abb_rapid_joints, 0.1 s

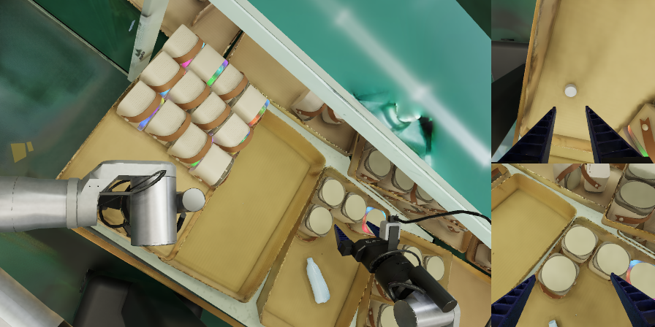R joints 7 -58 -17 -130 -62 69 -88, 374 -334 191, 62 21 -76, 37 -93 4, 103. L joints -48 76 -41 -136 81 90 -76, 254 212 174, 0 0 -100, 100 9 0, 42. Camera 211 297 1003, 24 -32 -92, 27 -88 38
T_ROB_R: MoveAbsJ [7.0,-58.4,-16.8,-130.2,-61.7,69.0,-88.2], vmax, fine, tool0;
T_ROB_R: g_MoveTo 103.4;
T_ROB_L: MoveAbsJ [-47.8,75.6,-41.3,-136.4,80.9,89.6,-76.0], vmax, fine, tool0;
T_ROB_L: g_MoveTo 42.2;

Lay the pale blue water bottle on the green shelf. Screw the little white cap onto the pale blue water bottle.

T_ROB_R: MoveAbsJ [8.0,-60.0,-17.4,-130.7,-63.4,71.0,-88.6], vmax, fine, tool0;
T_ROB_L: MoveAbsJ [-48.4,76.0,-43.0,-136.1,80.5,88.6,-76.1], vmax, fine, tool0;
T_ROB_L: g_MoveTo 42.0;
